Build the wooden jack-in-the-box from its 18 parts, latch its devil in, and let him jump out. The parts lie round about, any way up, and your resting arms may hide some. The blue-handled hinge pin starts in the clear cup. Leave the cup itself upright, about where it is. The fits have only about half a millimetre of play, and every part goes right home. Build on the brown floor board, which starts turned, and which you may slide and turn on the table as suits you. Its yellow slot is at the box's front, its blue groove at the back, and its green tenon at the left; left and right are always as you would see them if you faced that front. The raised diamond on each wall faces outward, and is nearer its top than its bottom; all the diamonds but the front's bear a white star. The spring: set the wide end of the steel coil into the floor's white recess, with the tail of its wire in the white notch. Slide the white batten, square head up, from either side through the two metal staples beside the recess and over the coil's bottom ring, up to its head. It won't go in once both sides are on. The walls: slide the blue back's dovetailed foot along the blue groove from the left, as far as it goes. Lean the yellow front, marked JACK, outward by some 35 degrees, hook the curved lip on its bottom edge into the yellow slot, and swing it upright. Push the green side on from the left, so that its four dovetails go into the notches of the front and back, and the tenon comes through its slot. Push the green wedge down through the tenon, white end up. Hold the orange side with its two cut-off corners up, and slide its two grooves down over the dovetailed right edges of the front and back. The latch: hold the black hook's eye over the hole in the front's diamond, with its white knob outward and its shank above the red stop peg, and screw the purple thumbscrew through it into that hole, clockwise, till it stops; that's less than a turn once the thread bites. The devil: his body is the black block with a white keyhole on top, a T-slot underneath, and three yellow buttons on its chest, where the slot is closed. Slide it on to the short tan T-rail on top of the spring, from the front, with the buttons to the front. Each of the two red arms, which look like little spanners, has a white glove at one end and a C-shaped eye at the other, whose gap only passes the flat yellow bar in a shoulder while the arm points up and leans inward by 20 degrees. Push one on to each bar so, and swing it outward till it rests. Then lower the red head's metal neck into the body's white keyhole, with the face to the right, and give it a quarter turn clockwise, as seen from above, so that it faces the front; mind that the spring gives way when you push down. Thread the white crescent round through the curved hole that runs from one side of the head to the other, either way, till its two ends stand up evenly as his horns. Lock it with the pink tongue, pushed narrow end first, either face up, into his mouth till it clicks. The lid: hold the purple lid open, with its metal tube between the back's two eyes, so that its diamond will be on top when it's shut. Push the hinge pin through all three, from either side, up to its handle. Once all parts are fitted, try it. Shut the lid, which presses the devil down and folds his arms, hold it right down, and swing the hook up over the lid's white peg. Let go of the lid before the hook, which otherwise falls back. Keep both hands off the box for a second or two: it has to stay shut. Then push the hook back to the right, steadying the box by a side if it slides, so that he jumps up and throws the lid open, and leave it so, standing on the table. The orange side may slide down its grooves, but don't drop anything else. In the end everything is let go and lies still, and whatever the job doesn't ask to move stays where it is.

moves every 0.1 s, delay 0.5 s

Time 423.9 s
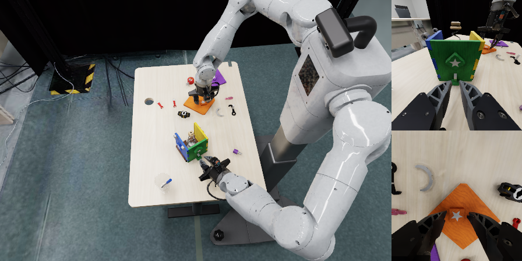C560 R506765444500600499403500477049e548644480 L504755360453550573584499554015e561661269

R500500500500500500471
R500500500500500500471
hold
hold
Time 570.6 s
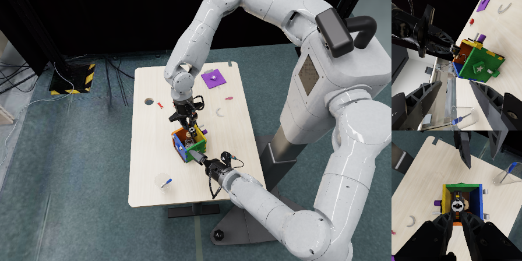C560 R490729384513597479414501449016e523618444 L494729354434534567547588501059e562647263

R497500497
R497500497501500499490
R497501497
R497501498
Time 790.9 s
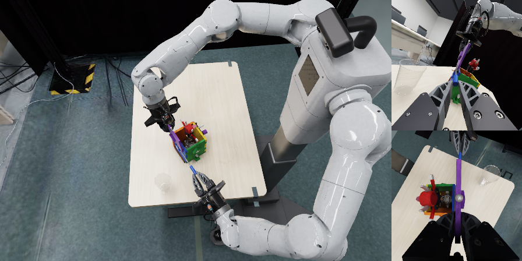C560 R471720376522596483416510447007e519631427 L496735336447500585574450546011e571668267

L502501499
L502502499
L501502499
L501502499
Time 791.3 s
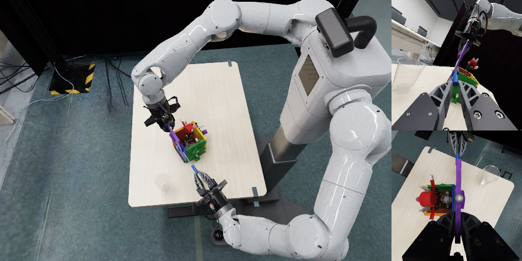C560 R471720376523596482415510448007e519630427 L498735337447499585573450546011e572668267

L501502499
L501502499
L501502499
hold
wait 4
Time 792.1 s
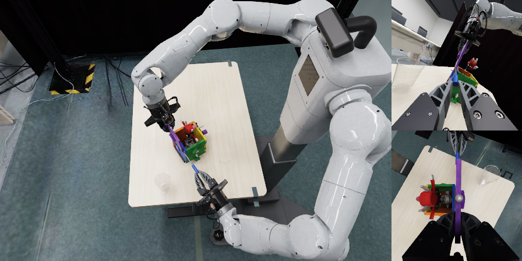C560 R471720376522596483416510447007e519630426 L498735337447499585573450546011e572668267

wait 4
R500499500 L499500501
R500498500 L499499501500500501490
L499499501
hold
L499500502
L498499503
L498499504
L498499504
L498498505
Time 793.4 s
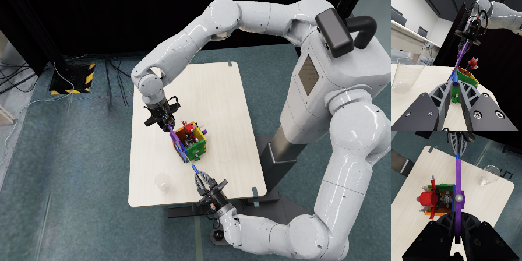C560 R471719376522596483416510447007e519629426 L498736337446499584573451546011e572668267

L497498504
L497498505
L496498505
L496498505
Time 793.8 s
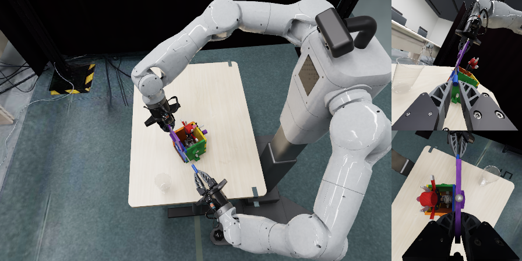C560 R471719376522596483416510447007e519629426 L497736338446500584573450547011e571669268

Re500495497 L497498504
Re500494497 L497498504
L497498504
L497498504
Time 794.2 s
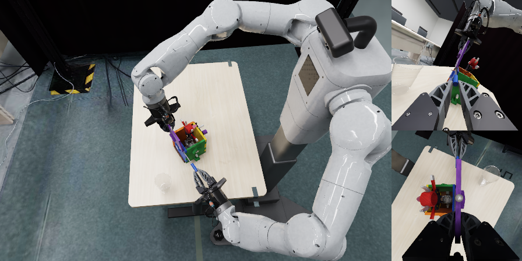C560 R471719376523596483416510447007e519629426 L497736339446500584573450546011e571669268

L497498504
L496498505
L496498506
R502501499 L497498505
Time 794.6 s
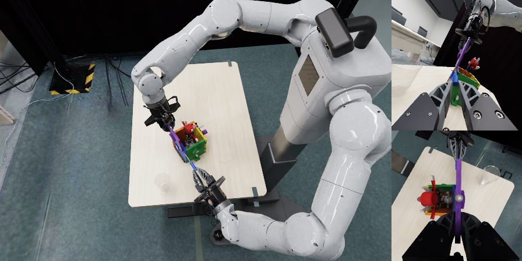C560 R471719376523596482416510448007e519628426 L496736341446500584573450546011e570669269

R501500499 L497498504
L496498505
L496498505
L497498503
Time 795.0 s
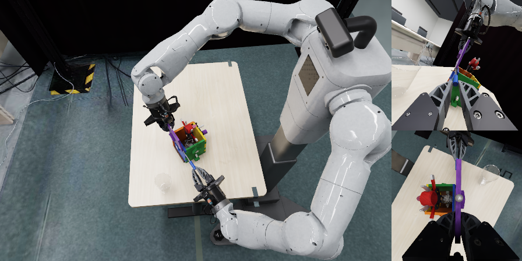C560 R471719376522596483415510447007e519628425 L495736342446499584573451546011e570669269

L498498501
L498498501
L498498501
L499499501
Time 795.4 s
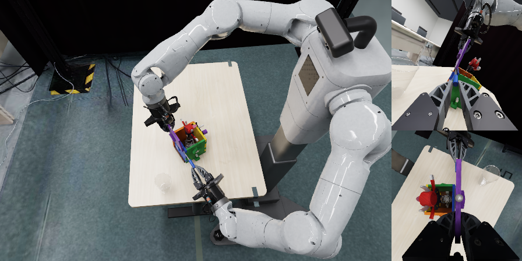C560 R471719376522596483416510447007e519628425 L494736343446499584573450546011e569670270

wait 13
R500500500 L498499501
R500501500 L497499503
L496499504
L497499504
L497499504
L497499504
L497499504
L497499504
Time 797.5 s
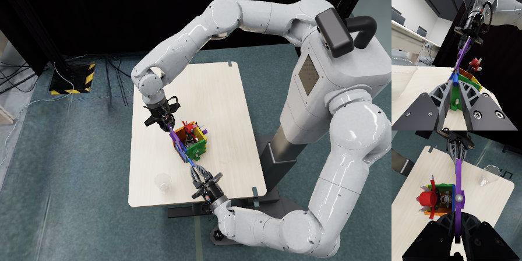C560 R471719376522596483416510447007e519628425 L494736345447499585574450546011e568670270

L497500504
L497500504
L497499504
L497499504
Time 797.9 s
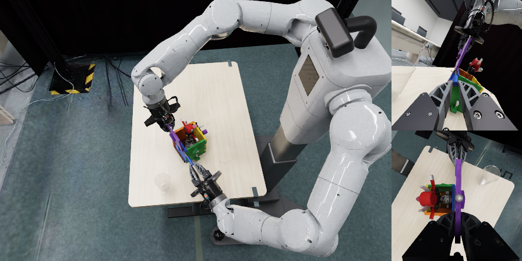C560 R471719376522596483416510447007e519628425 L493736346446499584574450546011e568670271

L497499504
L497499504
Re500495497 L497500504
Re500494497 L497500504
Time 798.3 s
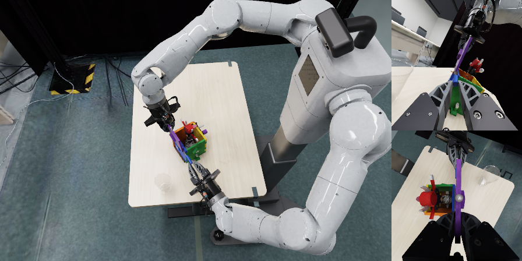C560 R471720376522596482416510447007e519628425 L491736348447499584574451546011e567671272

L498500504
L498499503
L498500503
L498500504
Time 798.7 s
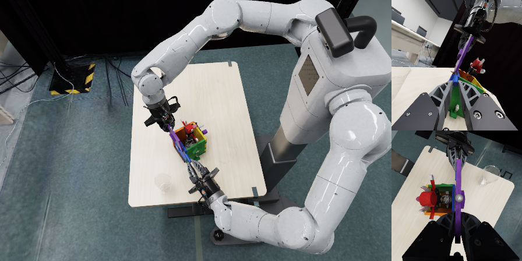C560 R471720376523596482416510447007e519628425 L490736350446499584574451546011e566671272

L498500504
L498500503
L498500503
L498500503
